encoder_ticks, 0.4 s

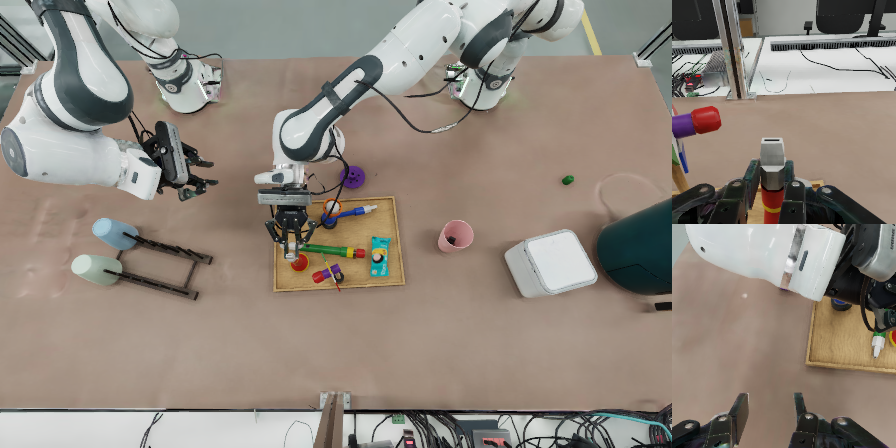R joints -25 5 37 -118 30 105 -99, 455 -292 258, -35 45 -82, 93 25 -25, 39. L joints -50 57 -8 -67 91 130 -114, 622 -103 140, 89 -1 -45, -2 -100 -1, 21. Camera 829 28 933, -34 -2 -94, 0 100 -2
1768,2103,2471,703,2388,3242,922,39,1474,2702,1955,1283,3089,3529,755,21

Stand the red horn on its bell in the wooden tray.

1766,2095,2469,696,2379,3246,914,38,1461,2733,1972,1315,3117,3526,734,0
